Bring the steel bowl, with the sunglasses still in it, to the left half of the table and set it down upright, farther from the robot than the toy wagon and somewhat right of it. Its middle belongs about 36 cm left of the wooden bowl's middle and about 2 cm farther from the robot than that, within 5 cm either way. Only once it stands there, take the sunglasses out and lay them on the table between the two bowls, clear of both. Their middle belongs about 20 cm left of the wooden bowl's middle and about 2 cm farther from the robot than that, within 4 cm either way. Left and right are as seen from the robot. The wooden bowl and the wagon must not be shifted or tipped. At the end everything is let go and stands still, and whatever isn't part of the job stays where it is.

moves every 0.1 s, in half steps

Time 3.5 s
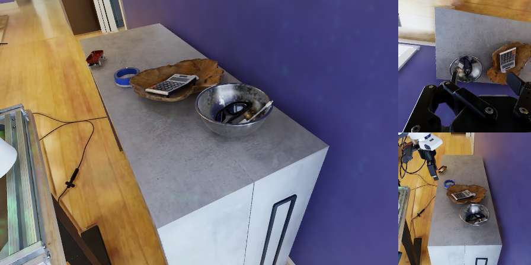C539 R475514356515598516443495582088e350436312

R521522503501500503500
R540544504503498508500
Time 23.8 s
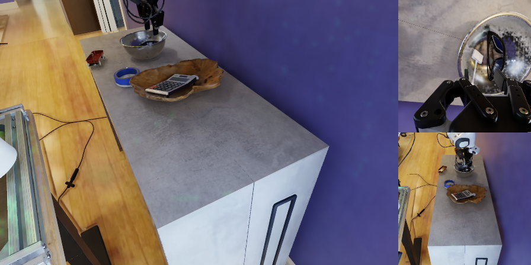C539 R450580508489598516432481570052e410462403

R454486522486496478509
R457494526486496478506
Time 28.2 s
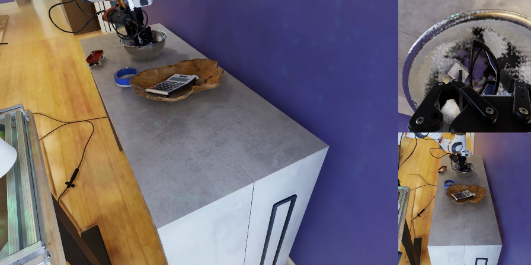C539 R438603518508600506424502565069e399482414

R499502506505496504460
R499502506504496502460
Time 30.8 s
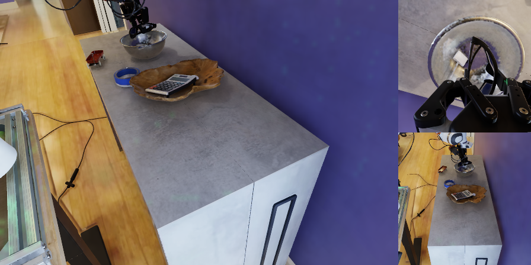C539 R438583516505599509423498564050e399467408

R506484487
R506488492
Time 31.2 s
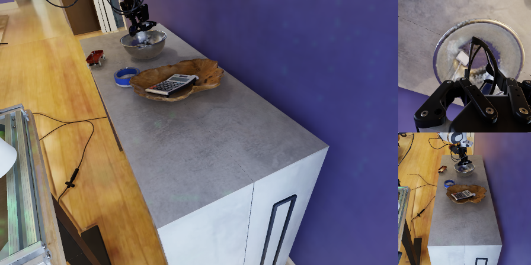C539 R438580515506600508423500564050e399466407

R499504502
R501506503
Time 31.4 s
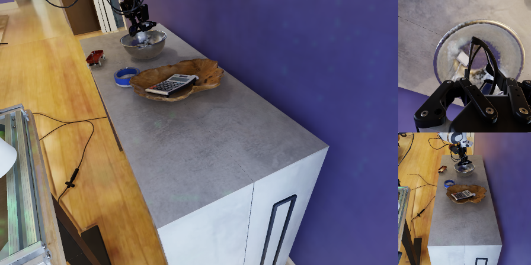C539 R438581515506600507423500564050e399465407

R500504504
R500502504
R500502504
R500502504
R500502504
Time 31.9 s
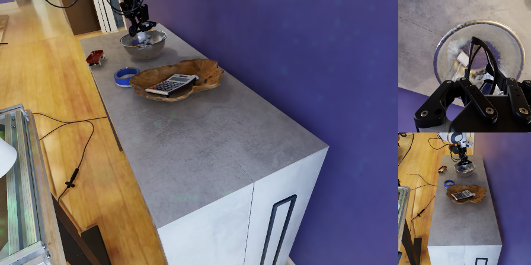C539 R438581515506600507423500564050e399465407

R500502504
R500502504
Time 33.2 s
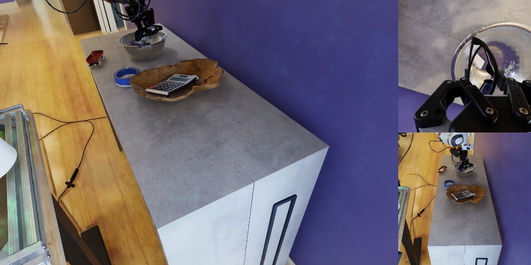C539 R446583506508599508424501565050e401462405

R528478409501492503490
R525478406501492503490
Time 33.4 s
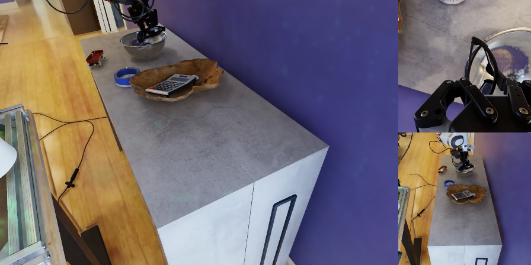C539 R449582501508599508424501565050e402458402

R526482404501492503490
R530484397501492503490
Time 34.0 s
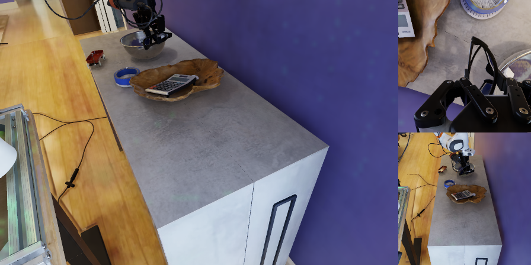C539 R457585485508599507423502563050e406452397

R509556444503494504490
R499570464503494504490
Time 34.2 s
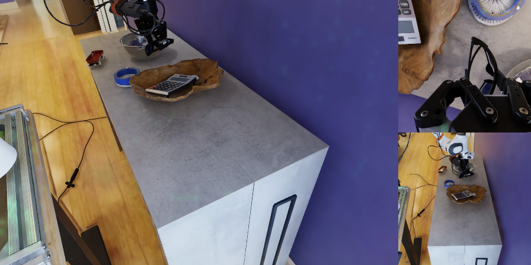C539 R458589481508600506422502563050e407452397

R496570480504496502490
R495568491
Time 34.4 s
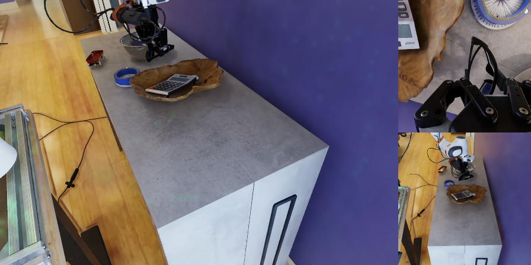C539 R458594479508599506422502562050e408454398

R497562496
R500550500505498504490
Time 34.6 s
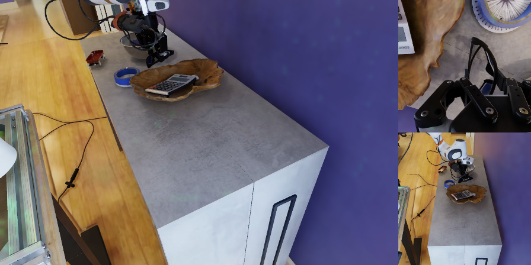C539 R458598479508599506422503562050e408456400

R502542501505498504490
R505526504505498504490
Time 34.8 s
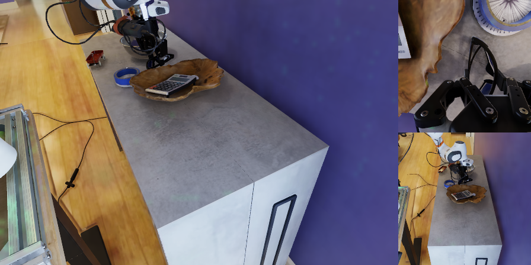C539 R457602478508599506422502562050e409459401

R505512507
R505504509
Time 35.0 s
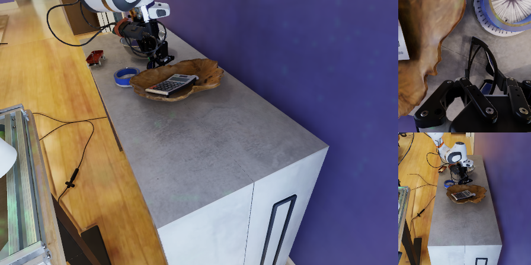C539 R458603478508599506422502562050e409459401

R503500508
R502500505505498504516
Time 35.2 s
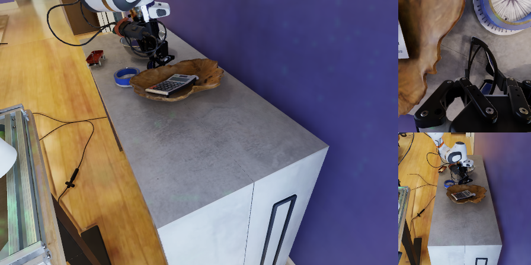C539 R458603479508599507422502562050e410459401

R503502504503498504516
R504502502503498504516
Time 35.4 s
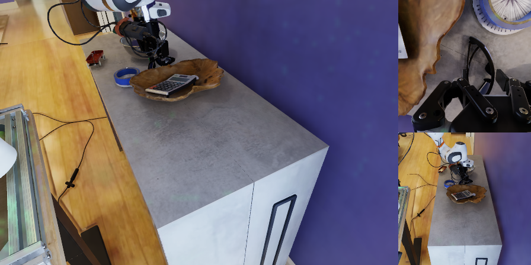C539 R458603479507599507422501562057e410459401

R504502502502498501509
hold
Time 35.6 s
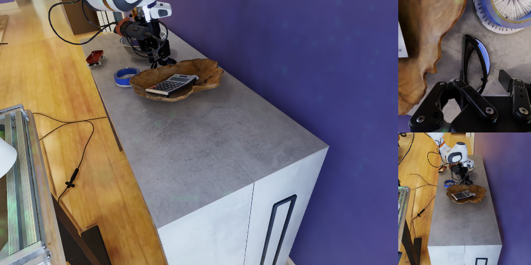C539 R458603479506599508421500562066e410460401

hold
hold
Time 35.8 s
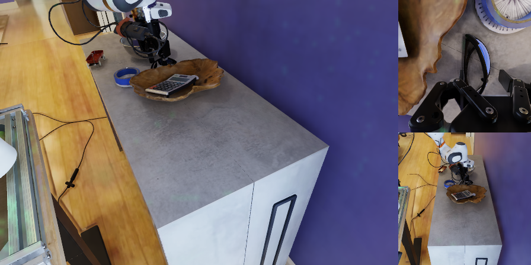C539 R458603479506599508421500561066e410460401

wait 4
R500482500
R500464500
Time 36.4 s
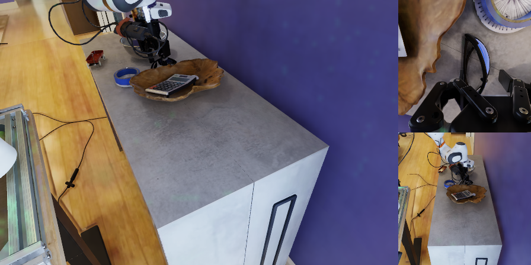C539 R458603479506599508421500561066e410460401

R499438497
R496416494
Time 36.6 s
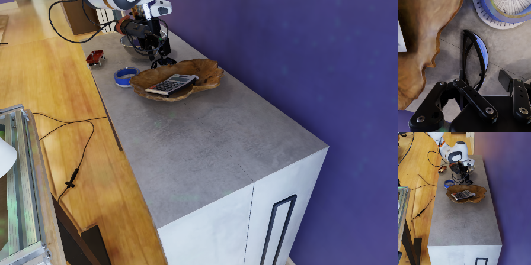C539 R459601481507599510421500561066e410459401

R492386485
R485364475
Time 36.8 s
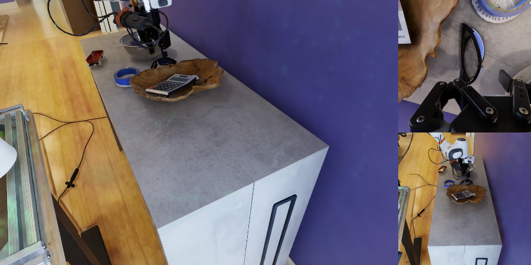C539 R459596482507599511421499561066e409456399

R473352463493500501500
R464348450493500501500
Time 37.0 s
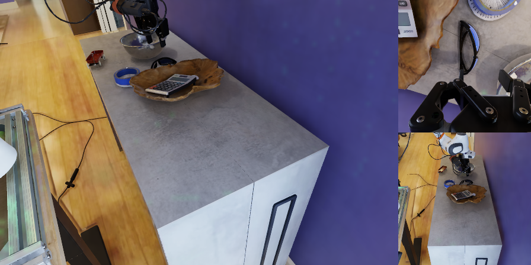C539 R459586483506599511421498561066e408451395

R467388449493502501500
R475432450493504501500
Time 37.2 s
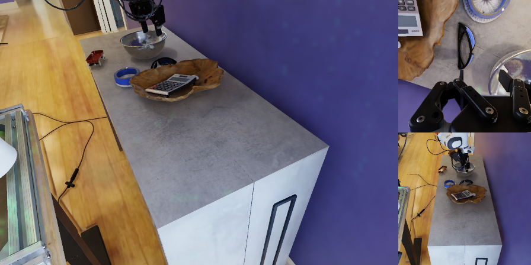C539 R456574483505599512420497560066e405445390

R485470453492504498500
R491492458490504497500
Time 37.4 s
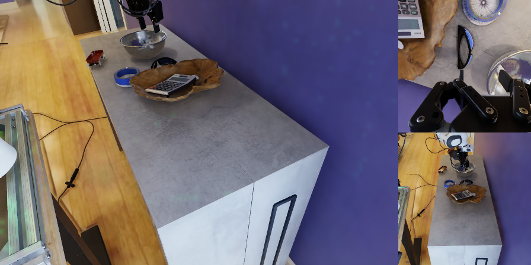C539 R456572481505599512420497560066e405443388

R493498463490504497500
R493496468493504497500
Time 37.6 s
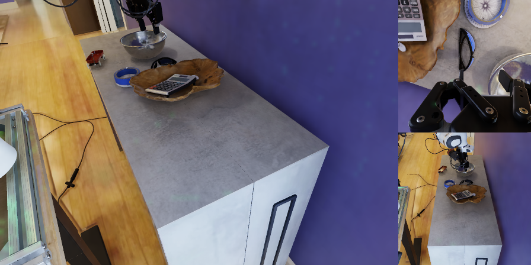C539 R455573479505599510420498560066e405443388

R494492475495504497500
R494488484
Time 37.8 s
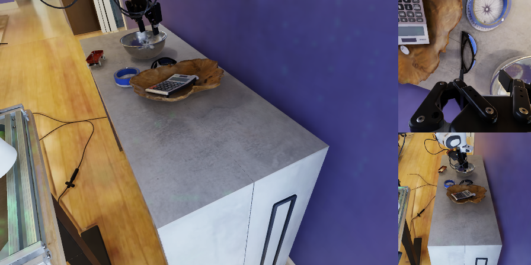C539 R455573478506599508421500561066e404442387

R498488490
R499492497
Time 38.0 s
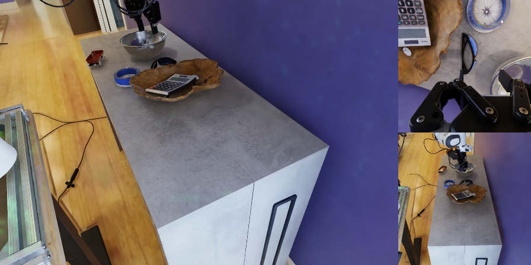C539 R455572477507599508421500562066e404441386

hold
hold
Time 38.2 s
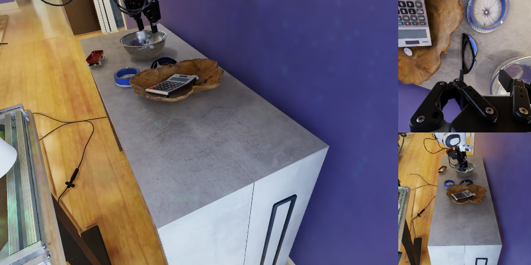C539 R455571477506599508421500562066e404441386

R501506503
R501504503
R503504504
R503504504
R503504504
R503504504
R503504504
R503504504
R503504504
R503504504
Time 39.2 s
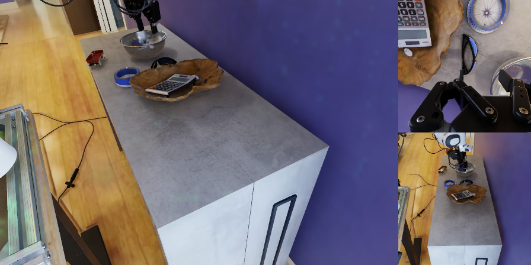C539 R455572476506600508421500562066e404441386

R502502505
R502502505
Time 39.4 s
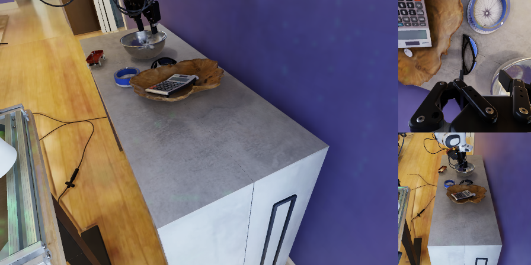C539 R455572476506600507421500562066e404441386

R502500505
R502500505
R502500505
R502500505
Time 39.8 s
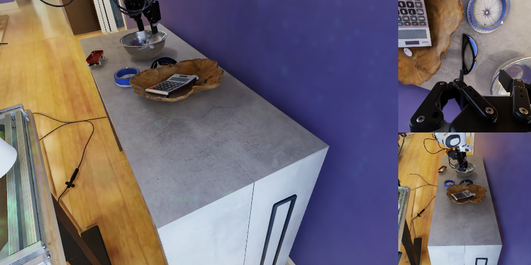C539 R455572477506600508421500562066e404441386

hold
hold
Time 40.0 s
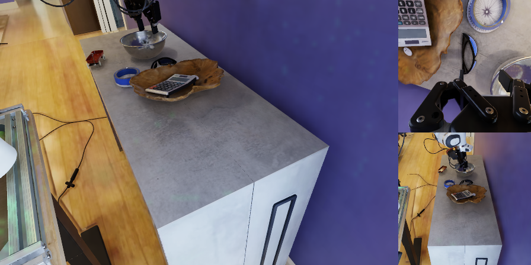C539 R455572477507599508421500562066e404441386

hold
hold
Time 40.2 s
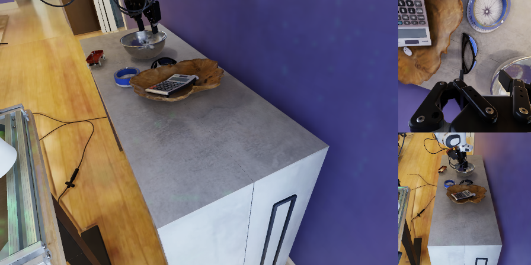C539 R455572477507599508421500562066e404441386

hold
hold
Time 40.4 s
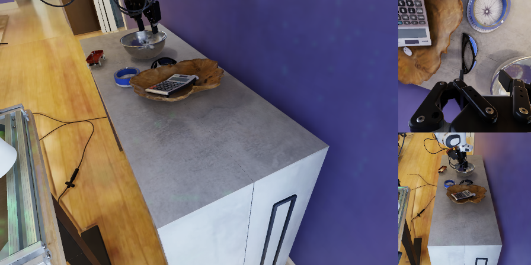C539 R455572477507599508421500562066e404441386

hold
hold
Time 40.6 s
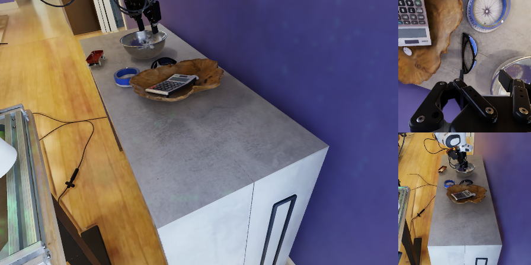C539 R455572477507599508421500562066e404441386

hold
hold
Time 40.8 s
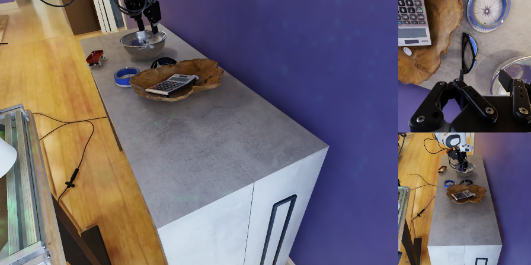C539 R455572477507599508421500562066e404441386

hold
hold
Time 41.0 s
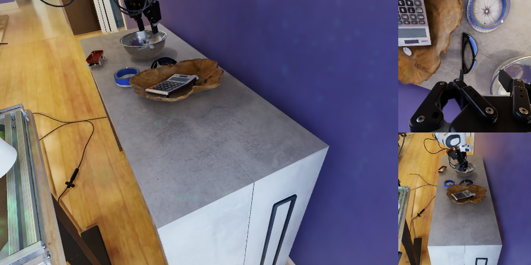C539 R455572477507599508421500562066e404441386

hold
hold
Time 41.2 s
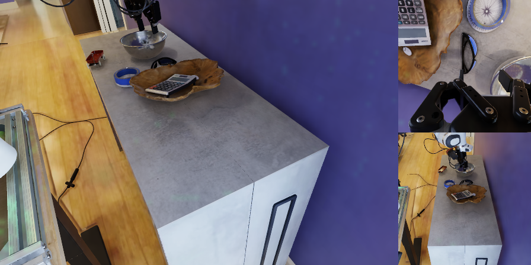C539 R455572477507599508421500562066e404441386

done
